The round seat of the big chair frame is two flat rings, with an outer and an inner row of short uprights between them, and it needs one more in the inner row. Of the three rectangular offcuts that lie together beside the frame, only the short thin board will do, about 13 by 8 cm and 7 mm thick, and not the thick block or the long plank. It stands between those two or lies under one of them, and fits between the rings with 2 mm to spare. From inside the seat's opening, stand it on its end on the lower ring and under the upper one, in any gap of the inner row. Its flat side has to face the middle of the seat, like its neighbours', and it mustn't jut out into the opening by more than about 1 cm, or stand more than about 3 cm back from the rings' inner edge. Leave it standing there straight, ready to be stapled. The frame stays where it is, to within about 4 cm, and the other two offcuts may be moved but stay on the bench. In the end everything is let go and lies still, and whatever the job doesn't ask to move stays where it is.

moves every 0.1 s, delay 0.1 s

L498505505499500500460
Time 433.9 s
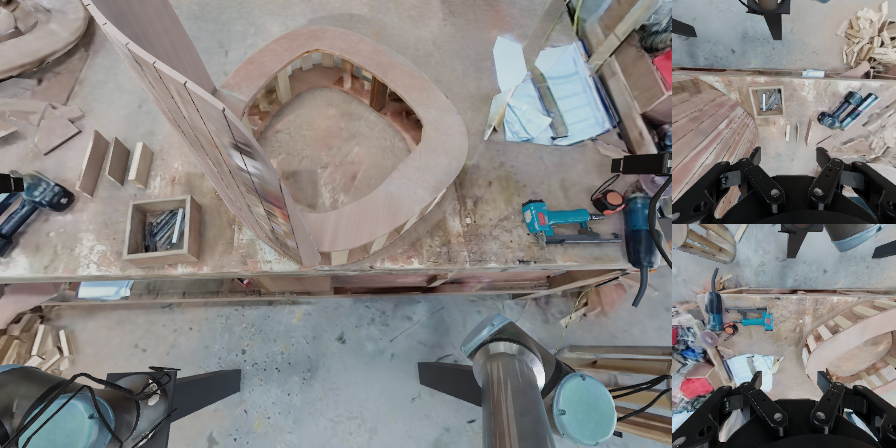C568 R625612321501587549400502498087 L369616313496589546400498495087

L497510510498500500460
L492524525496500500460
L488537538493500499490
L484549550491500499461
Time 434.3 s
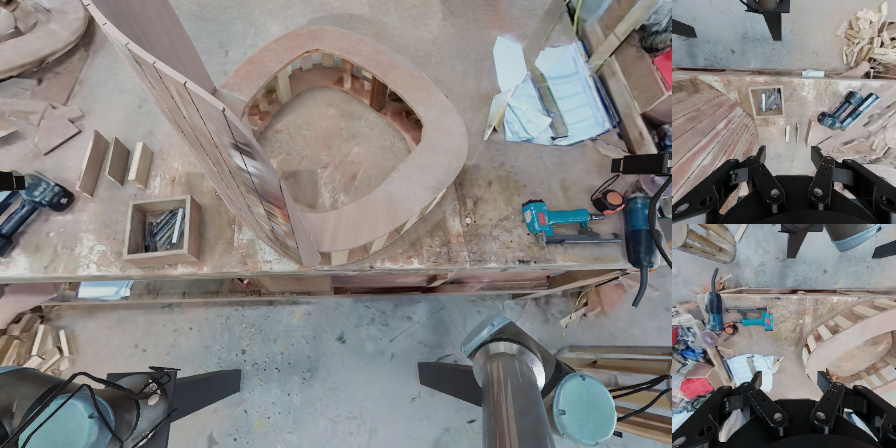C568 R625612321501587549400502498087 L368619315496590544400498495067

L481558558490500499475
L479564563489499499488
L478566566489499499488
L477567568488499499500
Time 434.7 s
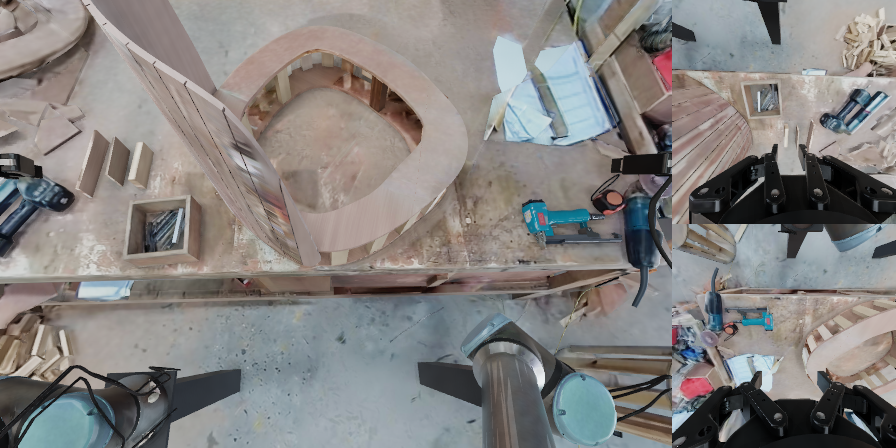C568 R625612321501587549400502498087 L364631328497593537400499495036

L477567568488499499500
L477568568488500499500
L477568568488500499500
L477568569488500499500
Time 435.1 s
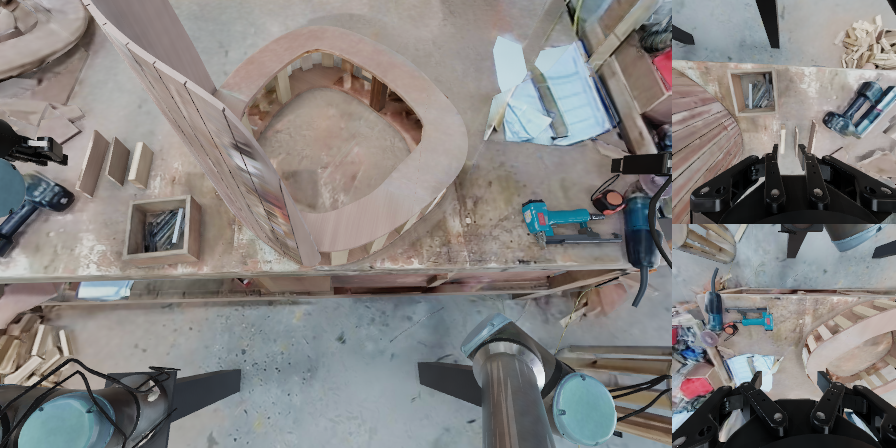C568 R625612321501587549400502498087 L359647345497596527400499495035

L477568569488500499500
L477568569488499499500
L477568569488499498500
L477569569488499498500
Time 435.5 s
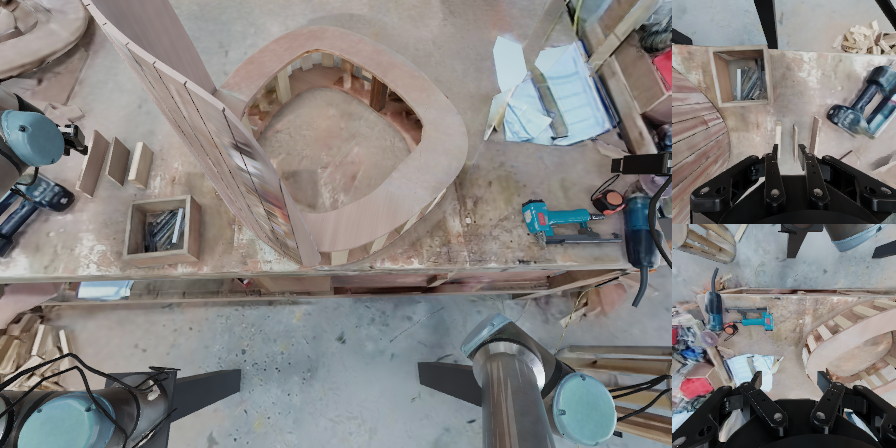C568 R625612321501587549400502498087 L353663361498599517400499494035

L477569568488500498500
L478567566488500499500
L478565564489500499500
L482554553491500499500
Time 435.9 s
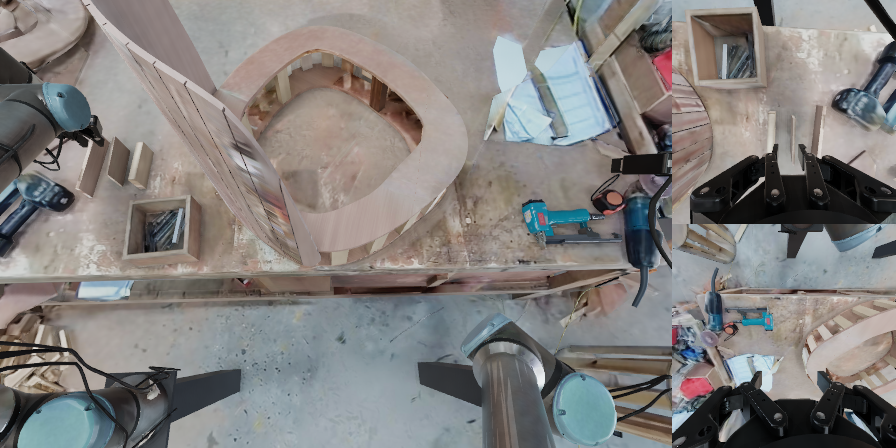C568 R625612321501587549400502498087 L348679378499600507400500494035

L486544542493500499500
L490530527495500500500
L494518516497500500500
L497510509
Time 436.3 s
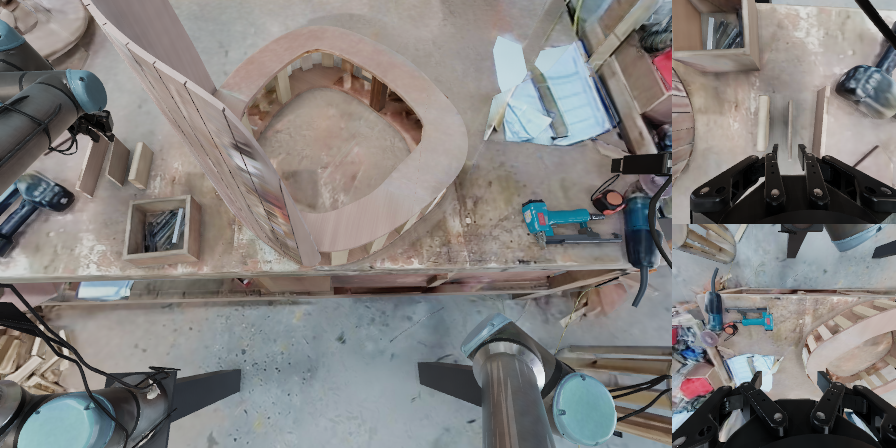C568 R625612321501587549400502498087 L344690389500600501400500494035

L498505504
L499503502
L499502501
hold
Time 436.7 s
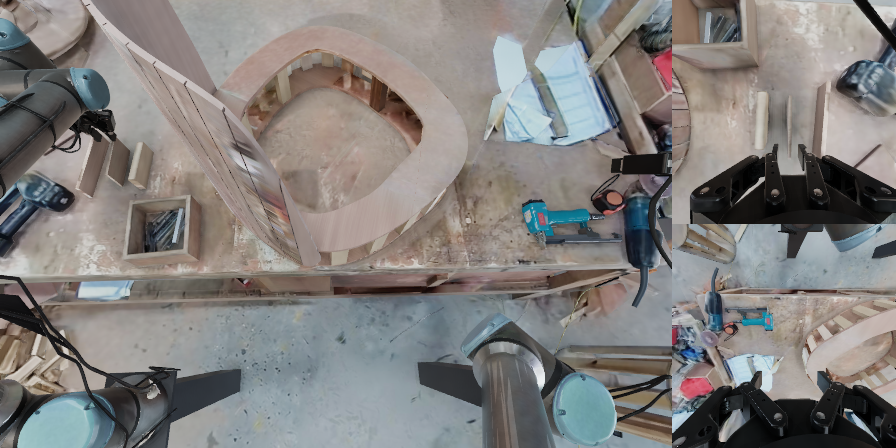C568 R625612321501587549400502498087 L344692390500600500400500494035

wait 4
L500505500
L499510500
L498521501
L497530501
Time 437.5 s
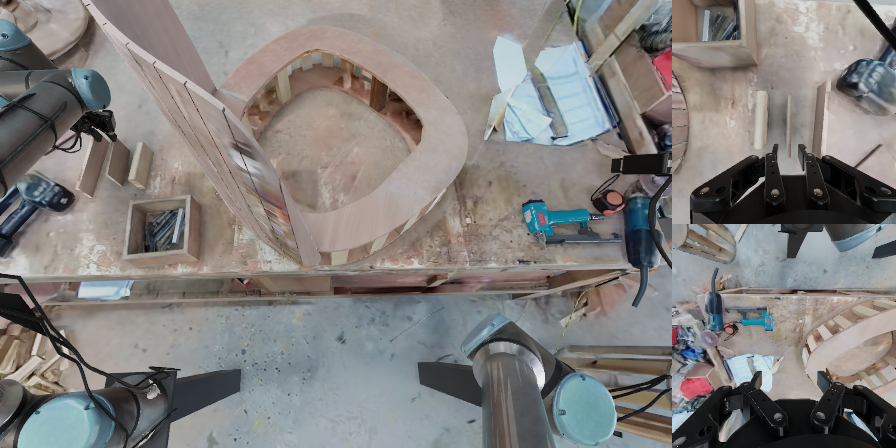C568 R625612321501587549400502498087 L344693390500600500400500494035

L497534501
L498534501
L498529500
L499523500
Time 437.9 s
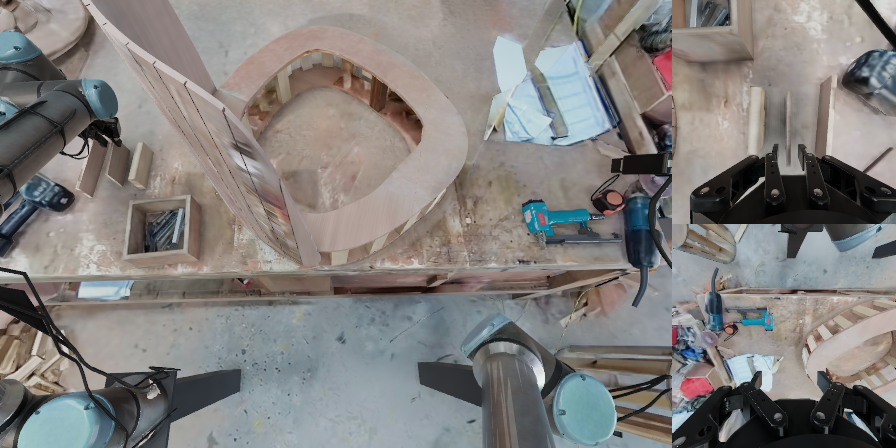C568 R625612321501587549400502498087 L343700391500600500400500494035

L500515499
L500509499
L500505499499500500464
L500503500499500500464
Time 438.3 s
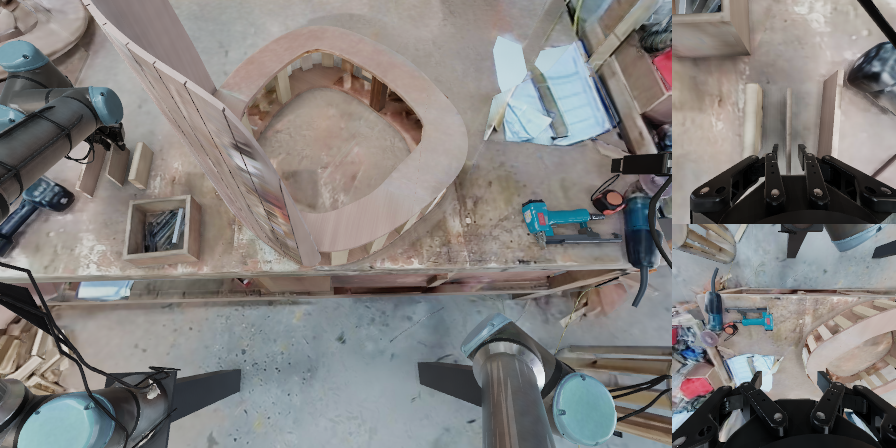C568 R625612321501587549400502498087 L343704391500600500400500494035

L500502500500500500464
hold
L500500500500500500478
L500500500500500500492
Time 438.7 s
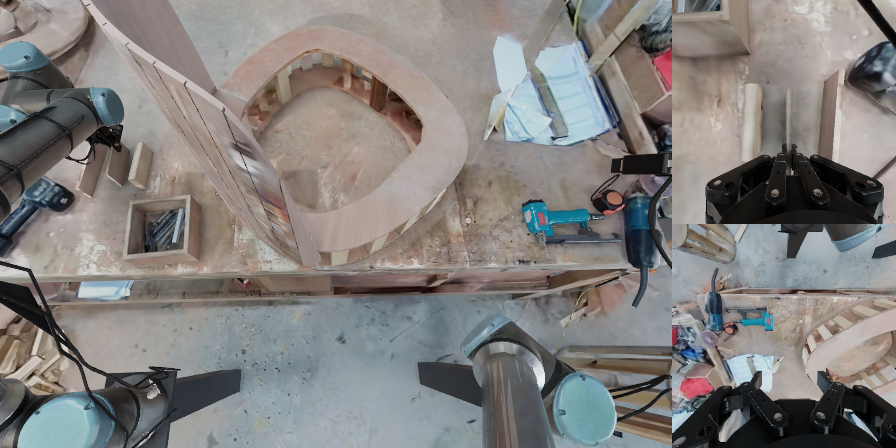C568 R625612321501587549400502498087 L343705391500600499400500494008

L500500500500500500492
L500500500500500500492
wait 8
L500493500
L500486500
L500468500
L500450501
L503437496500499499492
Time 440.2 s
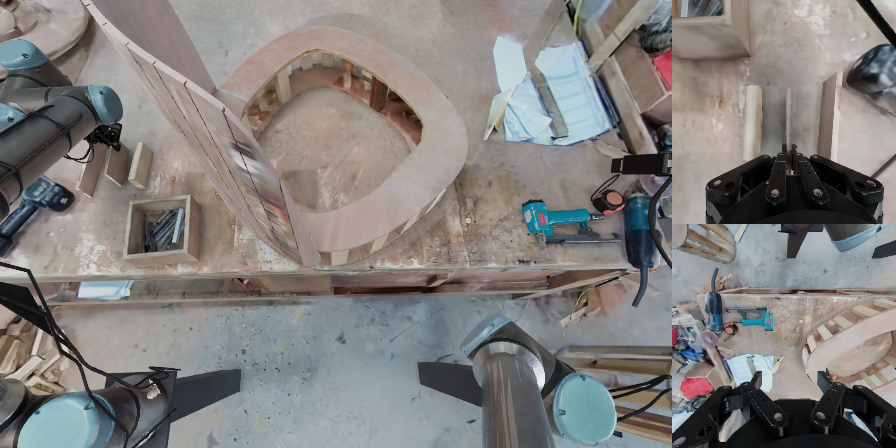C568 R625612321501587549400502498087 L343703390500600499400500494008

L507430491499497499492
L517430477498492497492
L526432464496487496492
L539437447494481495492
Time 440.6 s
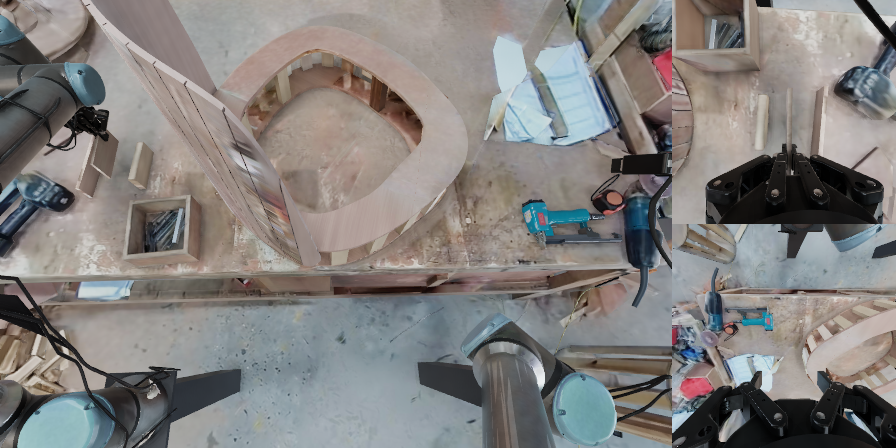C568 R625612321501587549400502498087 L344688388501600498400501491008

L548443432492476493492
L555447421490472492492
L560450414490470492492
L562451411489469491492
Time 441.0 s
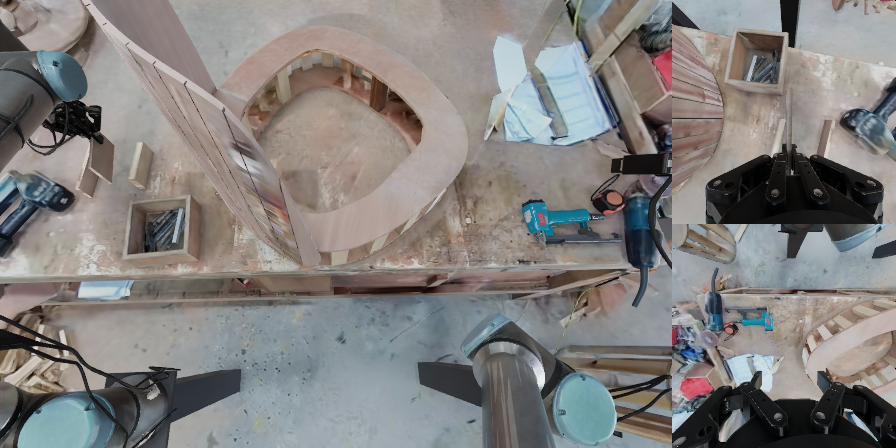C568 R625612321501587549400502498087 L355674373507599492404505473008

L563452409489468491492
L564453409489468491492
L564453408488468491492
R496500498499499501500 L564453408488468491492
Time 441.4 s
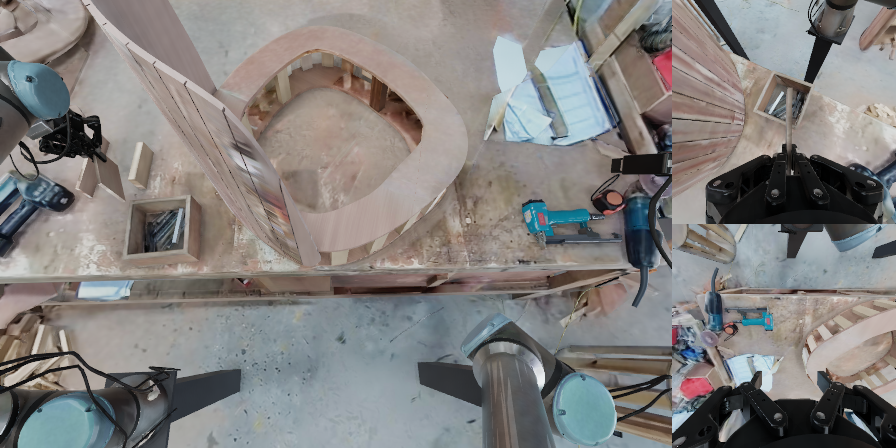C568 R625612321501587549400502498087 L368664354516598487413507451008

R492501497 L564453408488468491492
R481502493497497504500 L565455410488467491492
R470503489496496506500 L567457411488467491492
R454505483493494510500 L570460414488466491492
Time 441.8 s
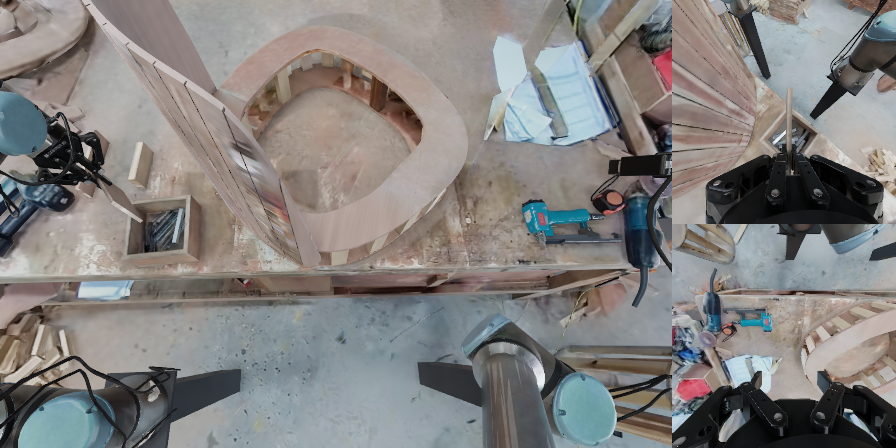C568 R623613321499588548400500497087 L385651330529594483432507427008

R442506478491493512500 L573463417488466491492
R431507473490491514500 L578467421487465490492
R425508470489490516500 L581470424487465490492
R421508469488490516500 L586475428487464489492
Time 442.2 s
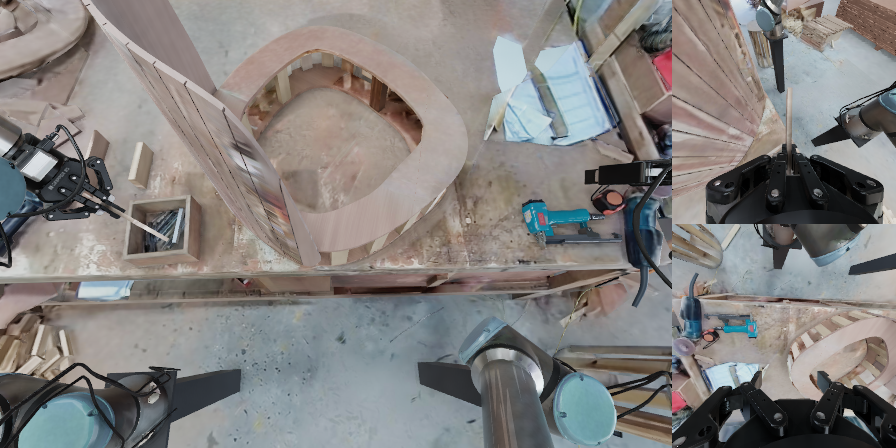C568 R610614316488590542401490492087 L403642310540590484457503410008

R419508468488489517500 L590478431487463489492
R418508467488489517500 L595483436486462489492
R417509467487489517500 L598486439486461489492
R417509467487489517500 L602489442485461488492
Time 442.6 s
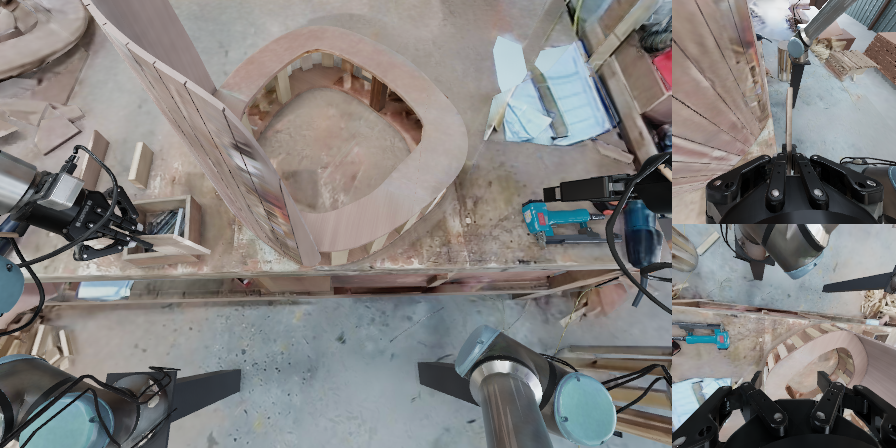C568 R591616309472591531404476485087 L424637294552585489486495401008

R417509467487489517500 L605491443485460488492
R417509467487489517500 L610493447485459487492
R418509466487489518500 L615493449485459486492
R418509466487489518500 L621494454485458486492
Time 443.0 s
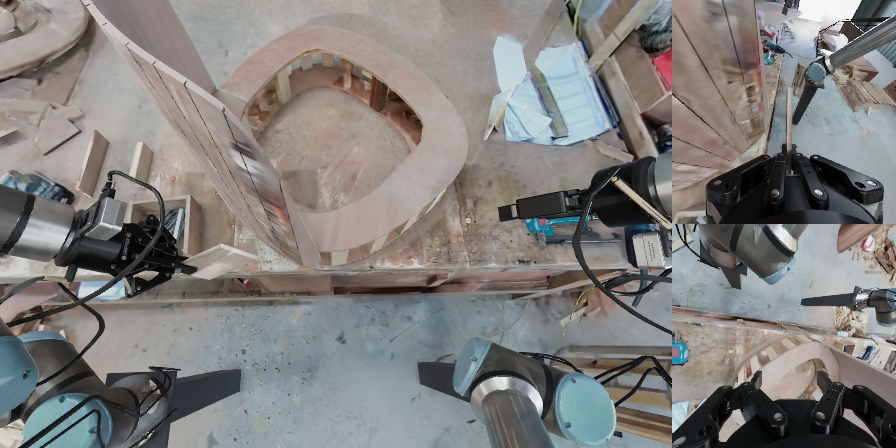C568 R573618302459589520410462480087 L443635284559581496510487401008

R418509466487490518500 L626494458485458485492
R419509467487490517500 L631495466485460485492
R420509467487490517500 L633496472485461485492
R428508471488491515500 L631498480486465486492
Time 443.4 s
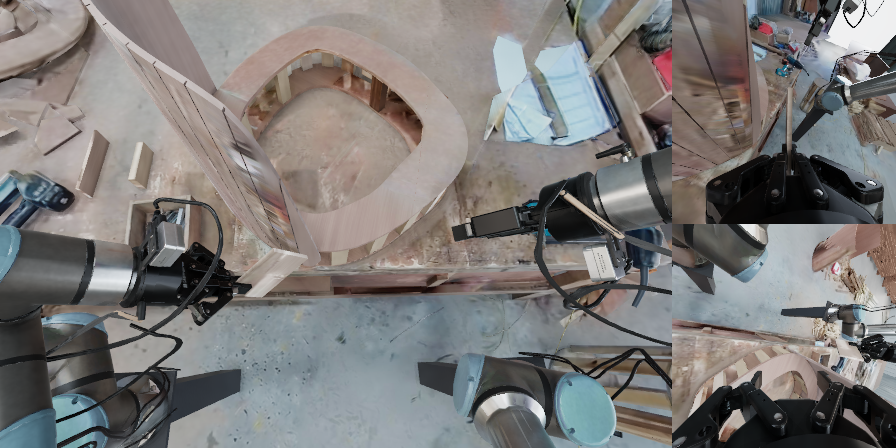C568 R551621293443582505420445477087 L470635276565576508539475411008

R436507474490491513500 L625500487488468488492
R451506480492493510500 L608500493490474490492
R463504485494495508500 L593501497492479492492
R476503490496497505500 L570501499494484494492
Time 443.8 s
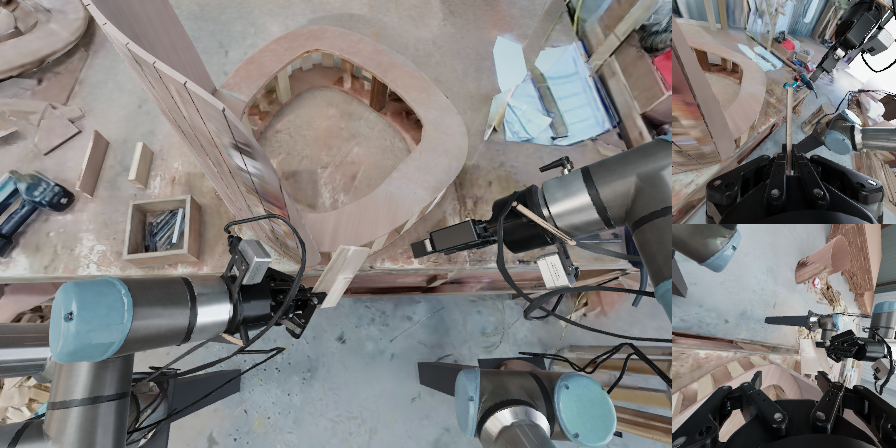C568 R537622288435576495427436476087 L497635272568571518557463427008

R486502494498498503500 L552501500496489496492
R492501497 L533500501497493497492
R496501498 L520500500498496498492
R498500499 L511499500
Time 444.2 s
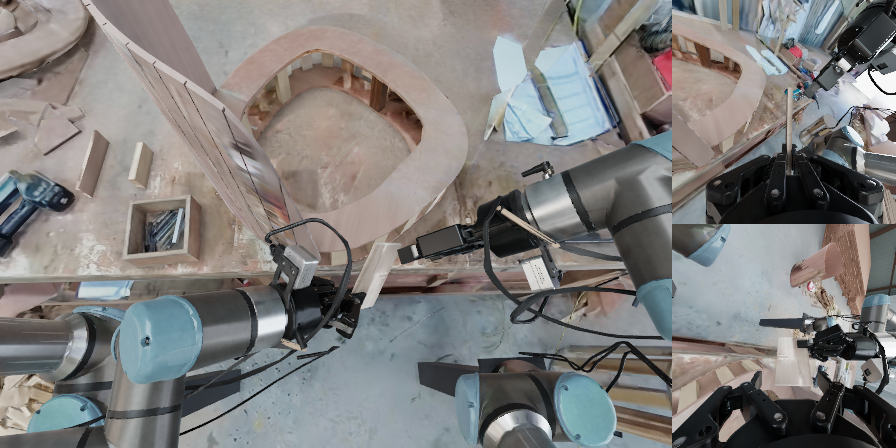C568 R531623285432573491431432476087 L514636272569569523564457437008

L506499500
L503498500
L502498500
L501498500
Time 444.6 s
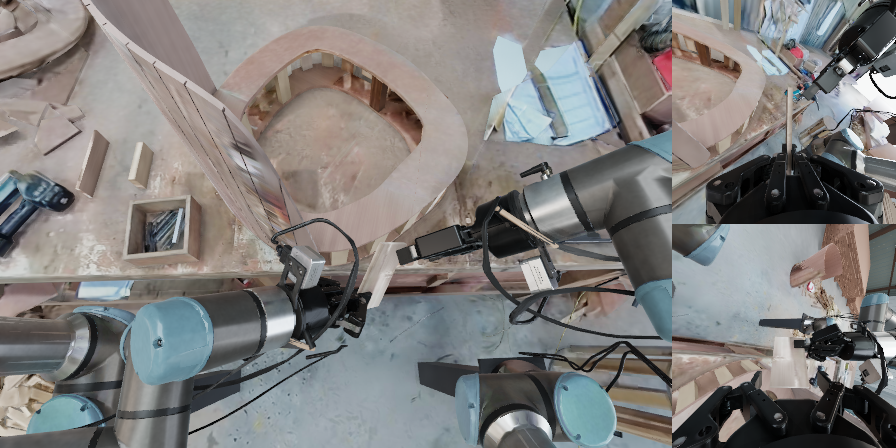C568 R531623285432572491431432476087 L516636272569569524565456438008

hold
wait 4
R498503500
R495505500499501500500
R489510499
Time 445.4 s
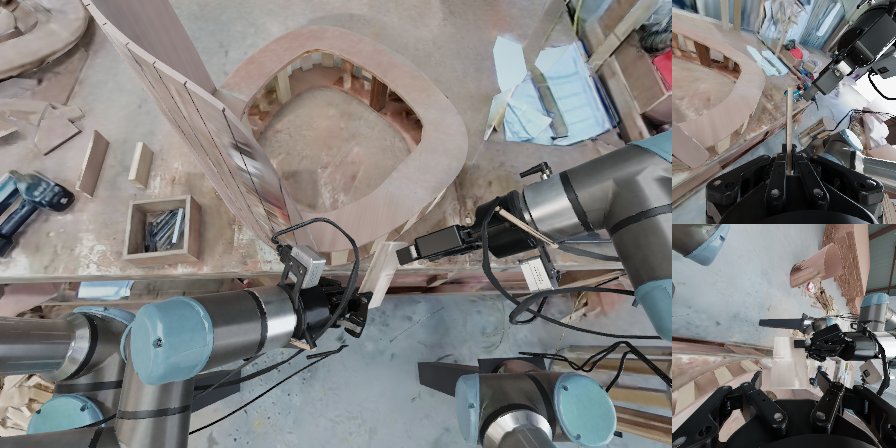C568 R531623285432572491431432476087 L516636272569568524565456438008

R484514498498502501500
R482516497
R481518497
R481518497
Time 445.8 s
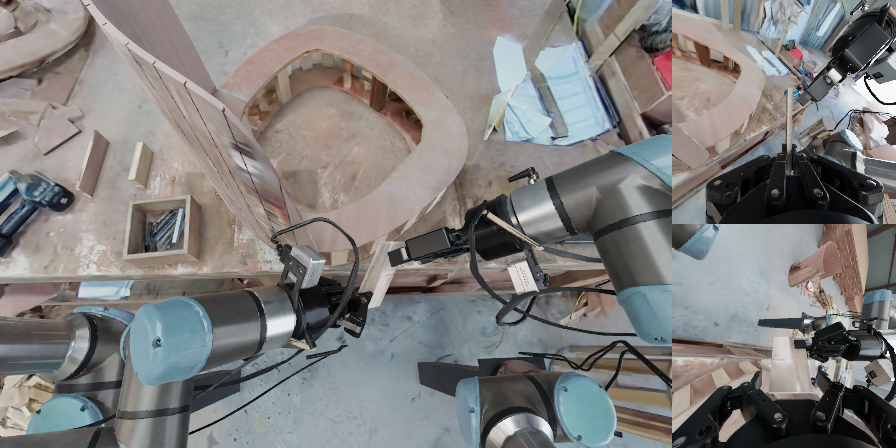C568 R528626285431572491431431478087 L516636272569568524565456438008

R482517497
R485514498
R488511498
R492508499
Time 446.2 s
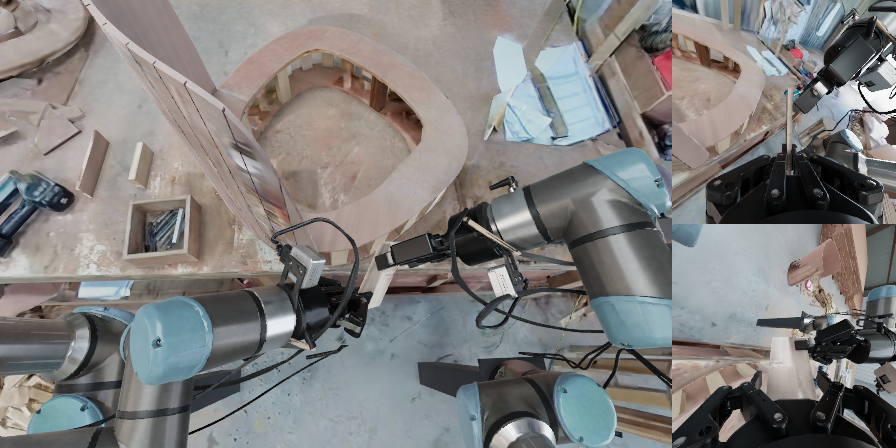C568 R523630284431572491431431479087 L516636272569568523565456438008

R495505499
R498503499500500500460
R499501500500500500460
R499501500500500500460
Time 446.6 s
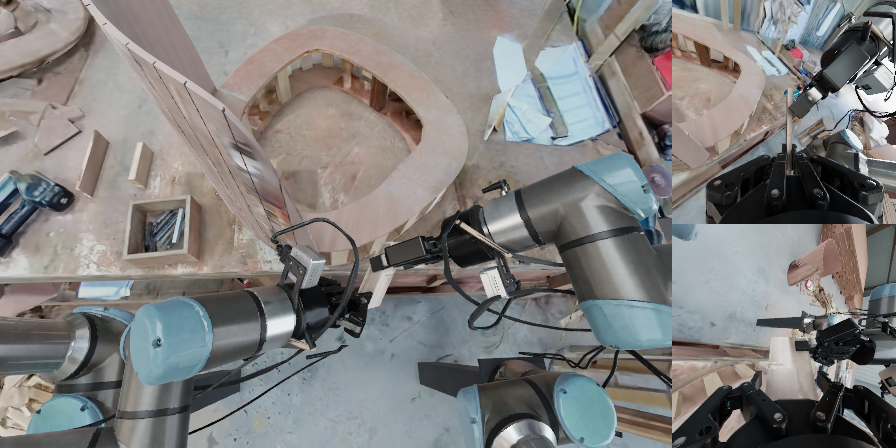C568 R522631284431572491431431479087 L516636272569568523565456438008

hold
R500500500500500500460
R500500500500500500460
R500500500500500500460
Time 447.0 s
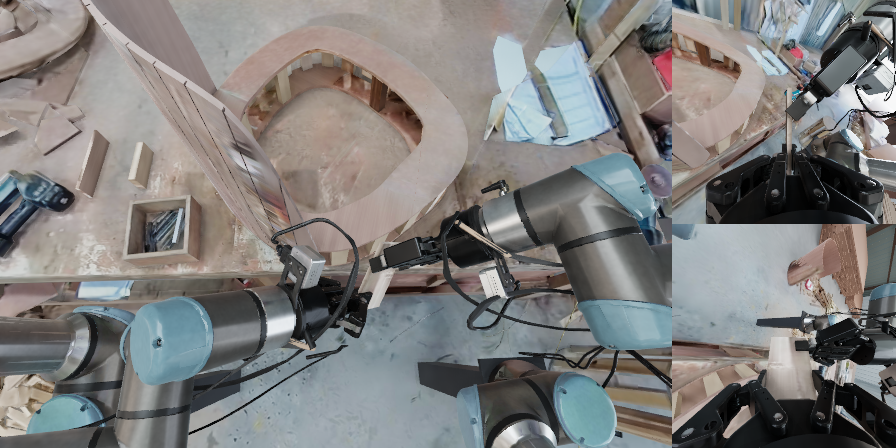C568 R522631284431572491431431479074 L516636272569569523565456438008

R500500500500500500460
hold
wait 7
L500499500500500500532
L500499500500500500532
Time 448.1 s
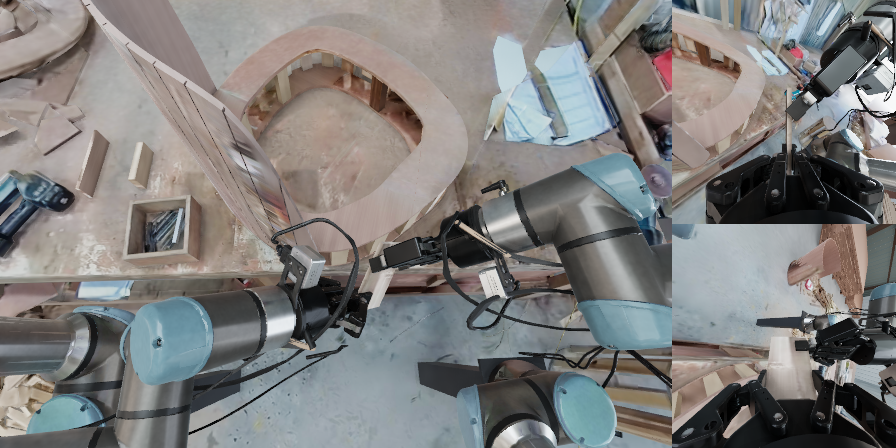C568 R522632284431572491431431479074 L516636272569569523565456438008

L500499500500500500532
L500499500500500500532
L498496499500500500522
L495494498500500500507
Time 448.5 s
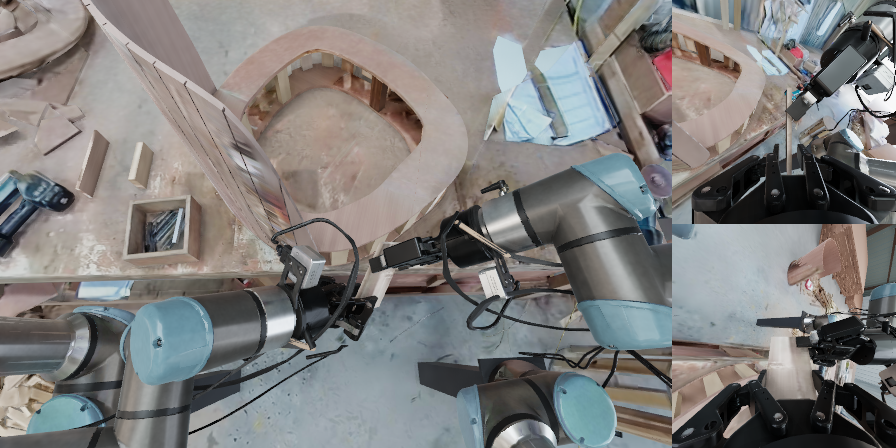C568 R522632284431572491431431479074 L516636272569569523565456438036

L487486495
L480480493
L472472487
L465466483
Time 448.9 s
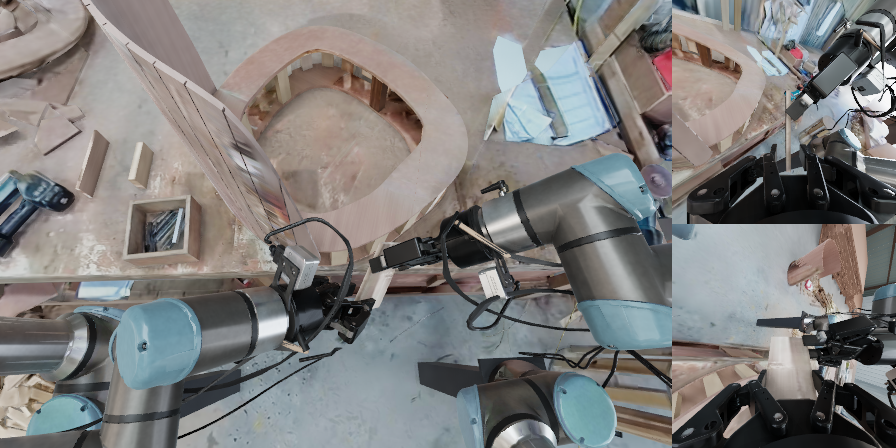C568 R522632284431572490431431479074 L513633271569569523565456438040

L460462477
L457460472
L463466474
L469472478
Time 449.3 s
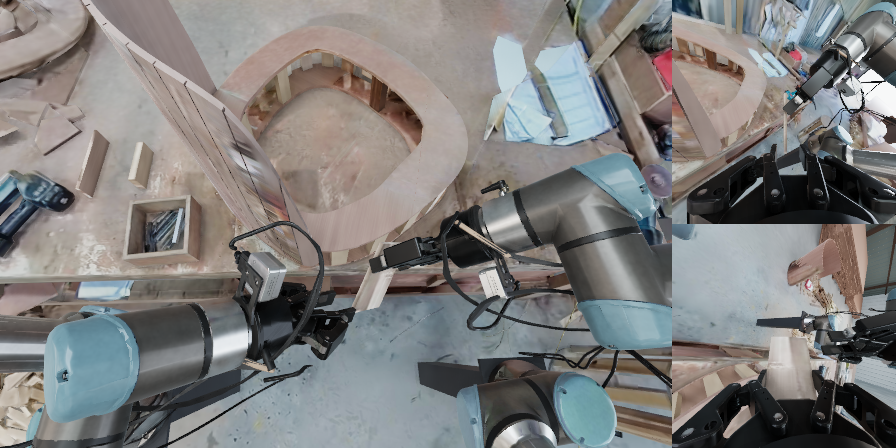C568 R522632284431572491431431479074 L504624266569569523565456438040

L479482485
L487489491
L493494496
L497497498
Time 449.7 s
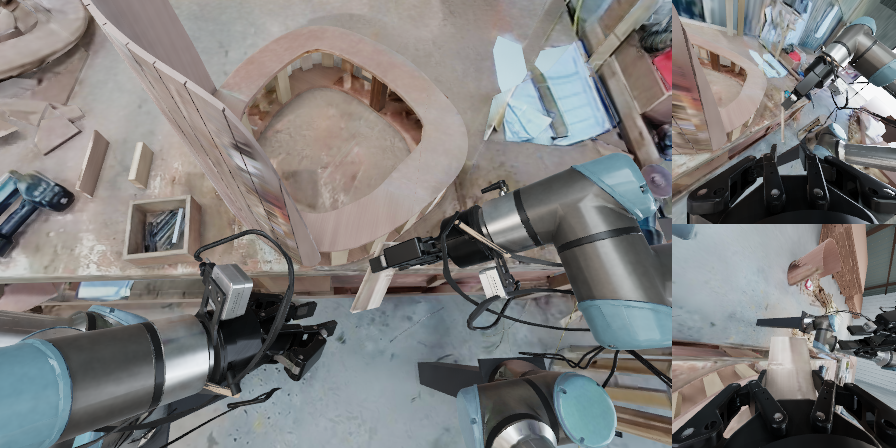C568 R522632284431572491431431479074 L499619262569569523565456438040

L499499499
hold
hold
hold
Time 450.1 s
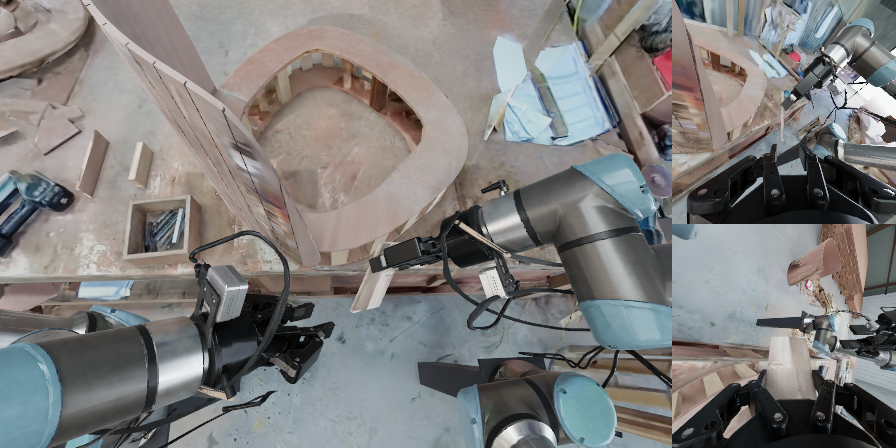C568 R522632284431572491431431479074 L498618261569569523565456438040

hold
R503503507502499500490
R505505515505498500490
R511513536511496499490
R517520555517494498490
R517527573522492497490
R515530586526490497490
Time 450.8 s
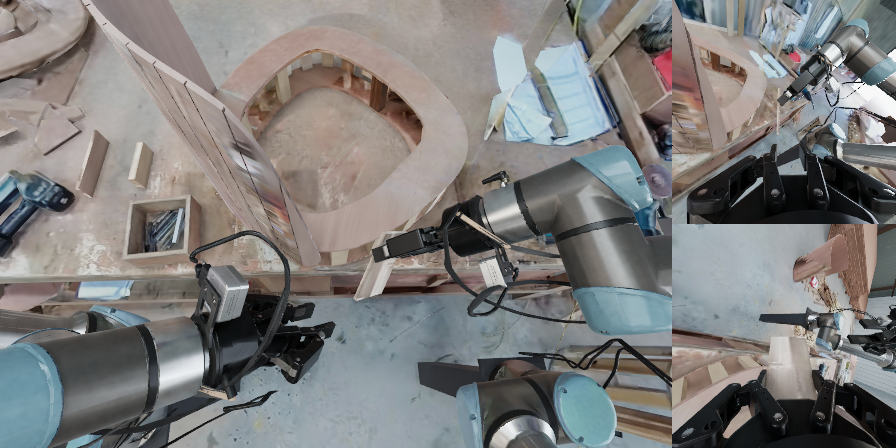C568 R524634291431573495431433471074 L498618262569569523565456438040

R502531592527490497490
R490531596527490497490
R474529596526491497490
R460527596525491497490
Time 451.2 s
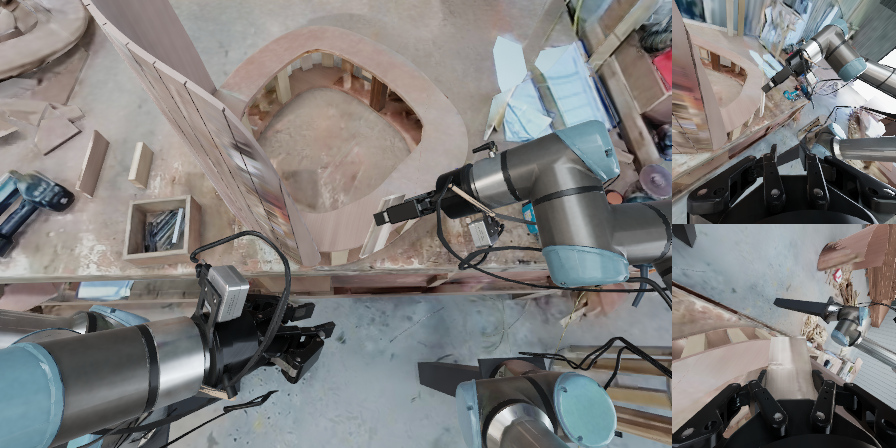C568 R525641313433574505433443452074 L498618262569569523565456438040

R450525596525491497490
R444525595524491497490
R441524595524492497490
R440524595524492497490
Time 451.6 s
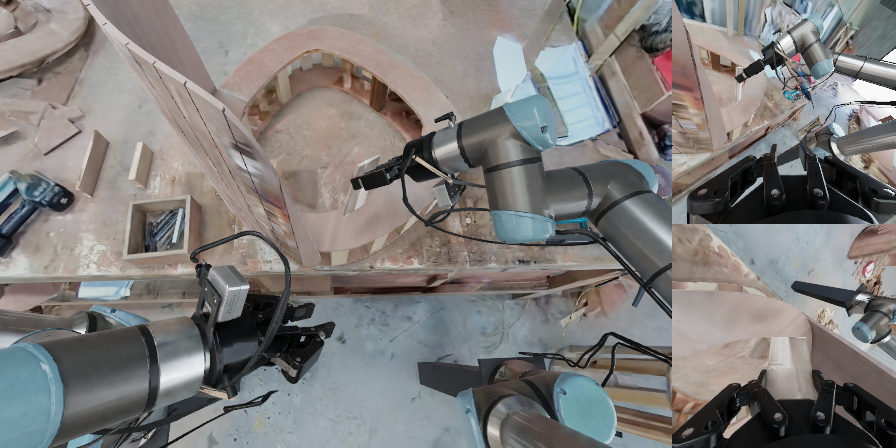C568 R516646333434574515436455438074 L498619262569569523565456438040

R440525594523492497490
R440526593522492497490
R441528590521492498490
R443530587520493498490
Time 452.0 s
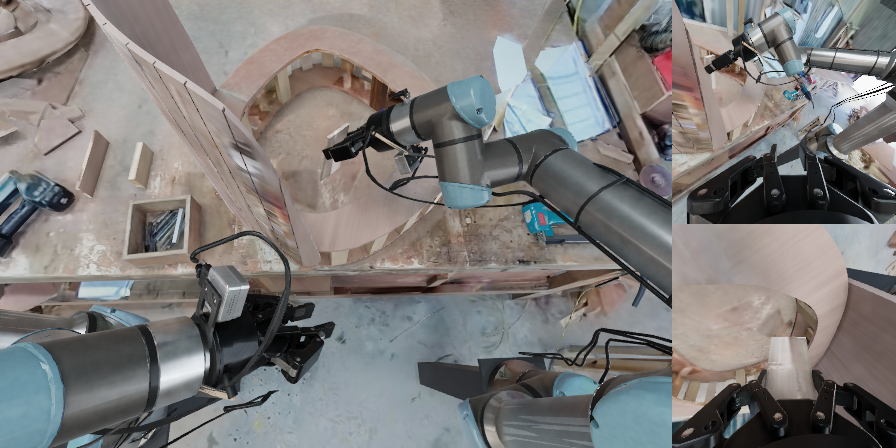C568 R501652359435571526440472425074 L498619262569569523565456438040

R445533583518494498490
R447535579516494498490
R450537574514495498490
R451539571512496498490
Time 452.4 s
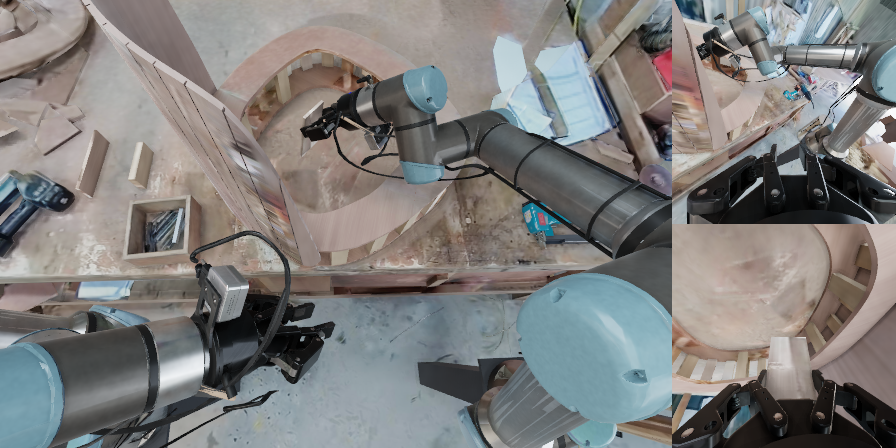C568 R489658377434568532443484419074 L498619262569569523565456438040

R454542566510496499490
R456544563508497499490
R457547559507498499490
R459548557506498499490
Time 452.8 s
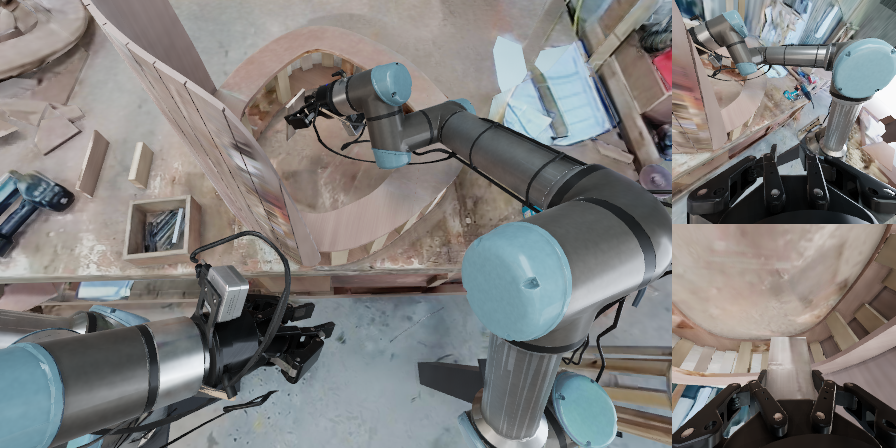C568 R476668396434565537446493416074 L498619262569569523565456438040

R459549555505498499490
R460550554504498499490
R463547550504499499490
R466545547503499499490
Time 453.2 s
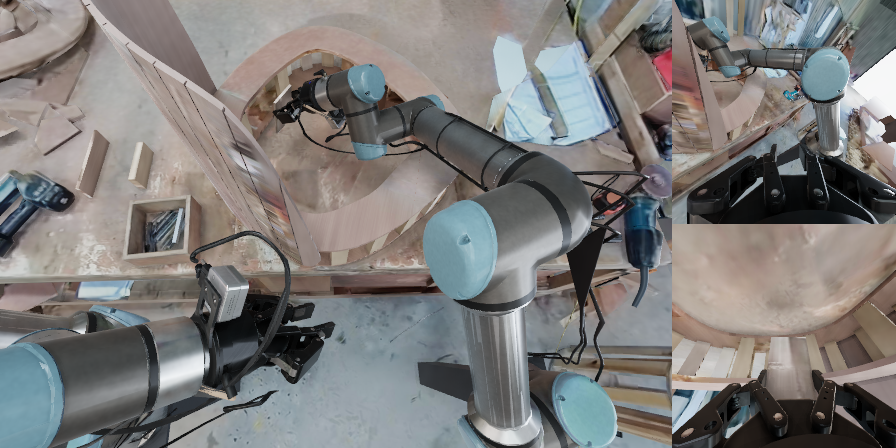C568 R466679410433564539448497415074 L498619262569569523565456438040

R473536537
R479529528
R486520518
R492513510
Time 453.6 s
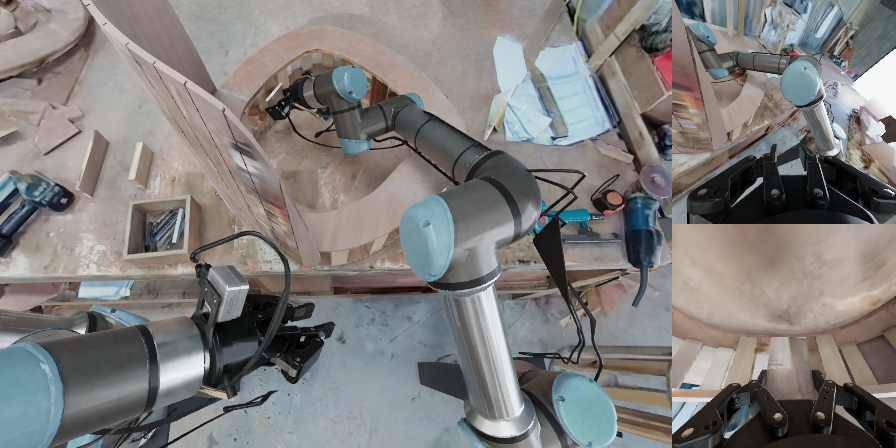C568 R459688420434563540448499414074 L498619262569569523565456438040

R495508505
R498505502
R499504501
R500503500
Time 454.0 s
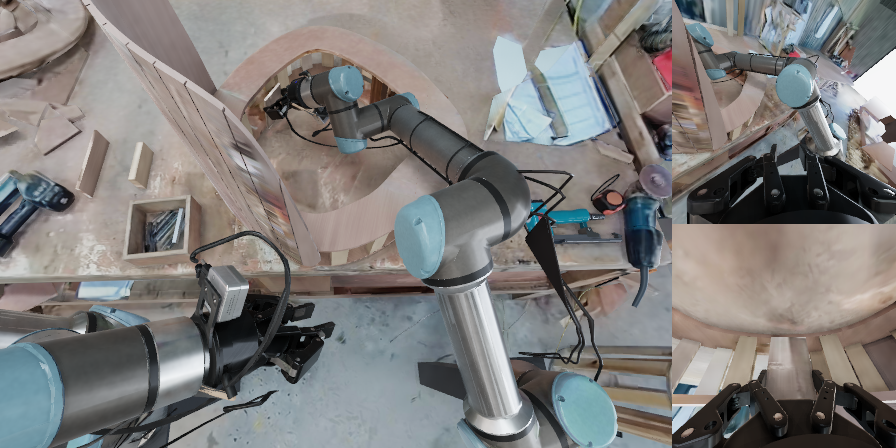C568 R458690422434563540448500414074 L498619262569569523565456438040

R500503500
hold
hold
hold
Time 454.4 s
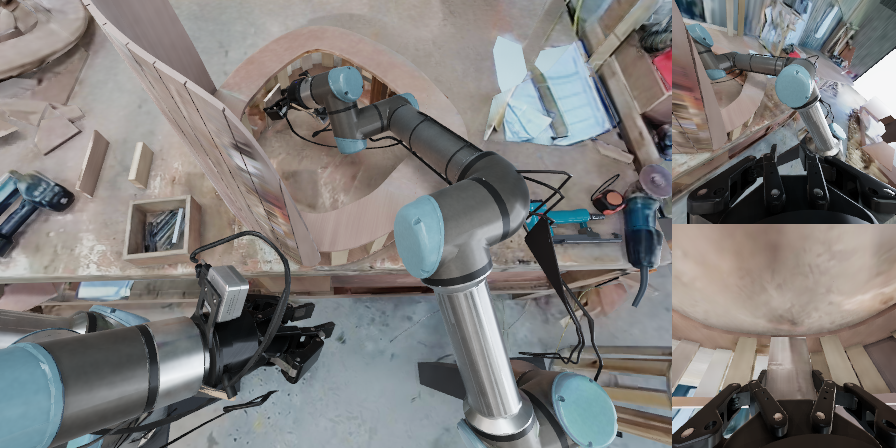C568 R458690422434564540448499414074 L498618262569569523565456438040

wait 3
R497501502501500501490
R493502504502500502490
R486506508503500505490
R480508512505500507490
R478511513504500507490
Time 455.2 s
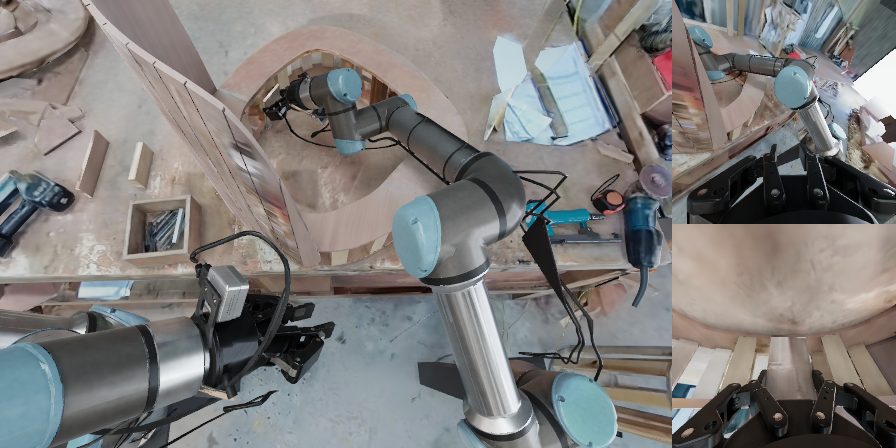C568 R456691423433562540448500414074 L498618262569569523565456438040

R477512513504500506490
R481511511503500504490
R486509508502500503490
R491506505
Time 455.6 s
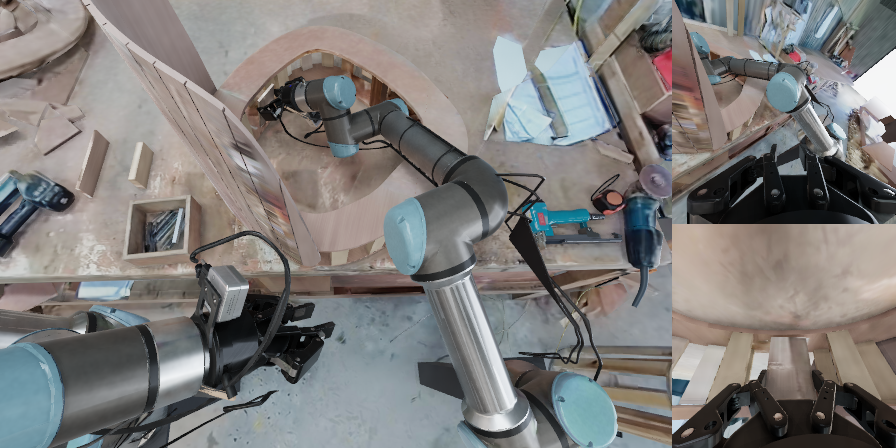C568 R452694425430558542448500414074 L498618262569569523565456438040

R494503503
R497501501
R498500501
hold
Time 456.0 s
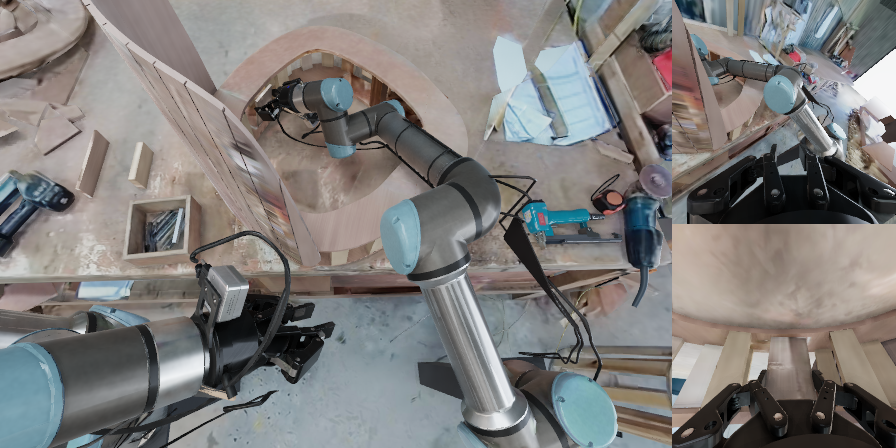C568 R450695427429556543448500414074 L498618262569569523565456438040

R499501500
R499502500
R500502500
R500503500
R500504499
R500504499
R500505499
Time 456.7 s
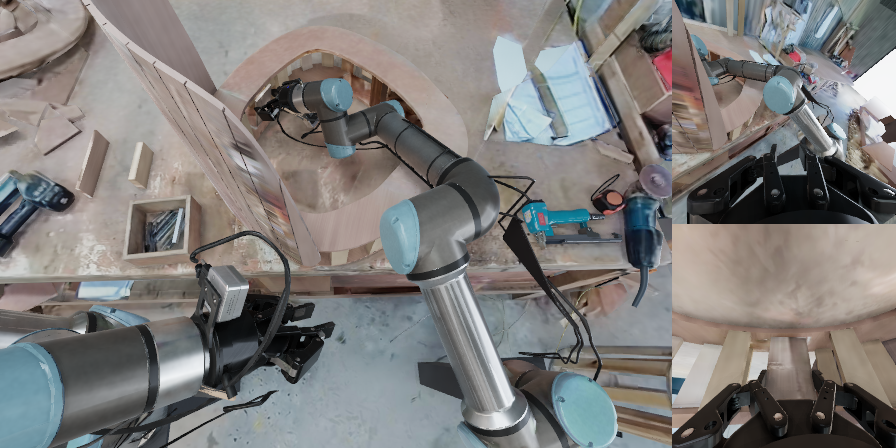C568 R449695427429556543448500414074 L498618262569569523565456438040

R500500500
hold
R500499500
hold
hold
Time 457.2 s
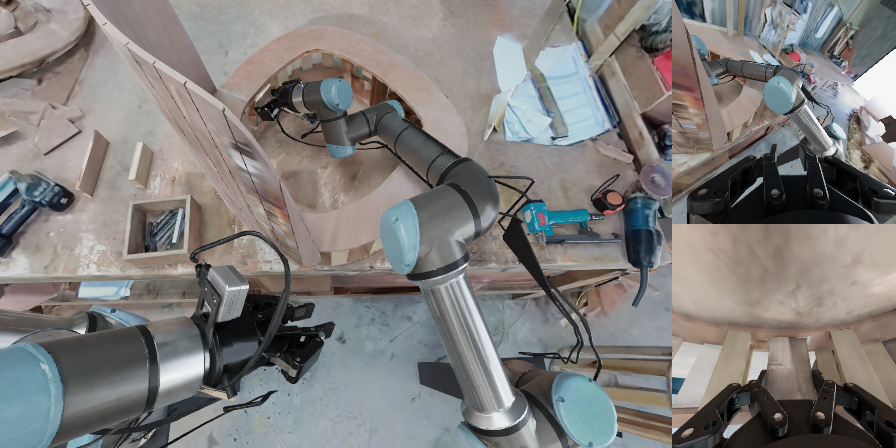C568 R449695427429556543448500414074 L498618262569569523565456438040

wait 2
R500500500499500499490
R499500500498500497490
R497500501497500495490
R496500502496500493490
